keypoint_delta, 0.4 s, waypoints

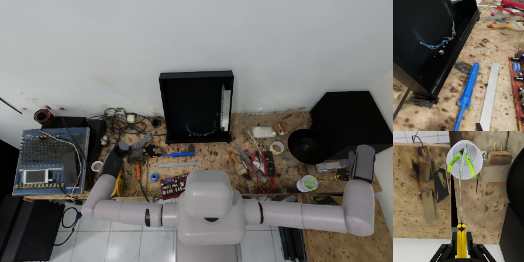R 746 1078 326, 22 97 -2, 8 0 100, 14. L -268 1215 538, 63 72 30, 43 0 -90, 49. Camera 1345, -1 87 49, 100 2 0

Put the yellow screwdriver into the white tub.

R484551501502500515499500487 L501501500501500496498499504
